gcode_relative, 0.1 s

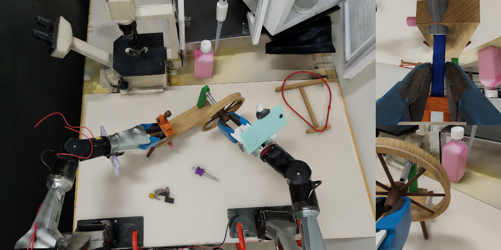R 328 -160 188, 77 47 -43, 51 -86 -2, 23. L 310 52 158, 31 -71 -64, 90 43 -5, 16. Camera 46 -24 984, 32 -1 -95, -7 -100 -1

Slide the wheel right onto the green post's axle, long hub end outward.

T1 G91 G1 X0.5 Y-0.2 Z-0.2 A0.0 B0.0 C0.0 S0.0
T2 G91 G1 X0.0 Y0.0 Z0.0 A0.0 B0.0 C0.0 S0.0
